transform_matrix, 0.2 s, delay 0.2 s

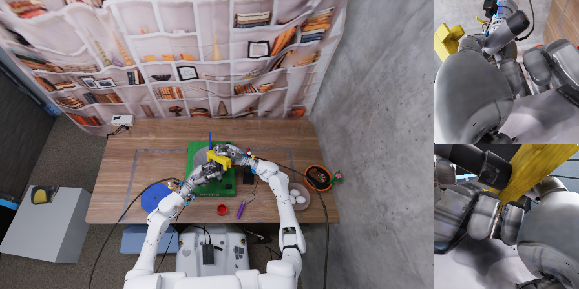R 511 -31 435, -42 71 56, -58 -69 43, 14, tips -47 -151 229, -44 -172 228, -19 -137 132, 1 -142 128, 18 -151 119. L 455 -40 356, -10 -98 17, 80 -18 -58, 19, tips -77 150 220, -77 179 221, -42 139 132, -21 145 131, -2 149 119. Camera 58 -13 1304, 49 -2 -87, -1 -100 1
right matrix: -0.695 -0.581 -0.424 0.511 0.141 -0.688 0.712 -0.031 -0.705 0.435 0.560 0.435; gripper: 0.014; thumb: -0.047 -0.151 0.229; index: -0.044 -0.172 0.228; middle: -0.019 -0.137 0.132; ring: 0.001 -0.142 0.128; little: 0.018 -0.151 0.119
left matrix: -0.598 0.795 -0.100 0.455 -0.081 -0.183 -0.980 -0.040 -0.797 -0.578 0.174 0.356; gripper: 0.019; thumb: -0.077 0.150 0.220; index: -0.077 0.179 0.221; middle: -0.042 0.139 0.132; ring: -0.021 0.145 0.131; little: -0.002 0.149 0.119

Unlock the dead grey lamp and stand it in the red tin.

right matrix: -0.706 -0.558 -0.437 0.510 0.129 -0.707 0.695 -0.026 -0.697 0.434 0.571 0.434; gripper: 0.000; thumb: -0.046 -0.151 0.229; index: -0.044 -0.171 0.228; middle: -0.019 -0.138 0.131
left matrix: -0.587 0.803 -0.103 0.457 -0.094 -0.194 -0.977 -0.033 -0.804 -0.563 0.189 0.357; gripper: 0.000
